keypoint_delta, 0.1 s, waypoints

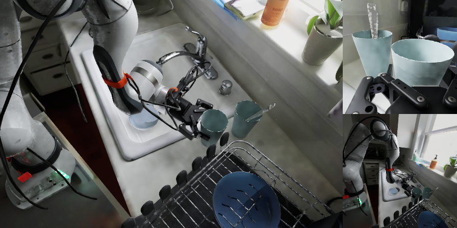R 145 659 404, 85 14 -52, -52 -2 -85, 88. Camera 932, 0 82 58, 100 0 0

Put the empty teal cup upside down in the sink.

R503507499474498458525501542
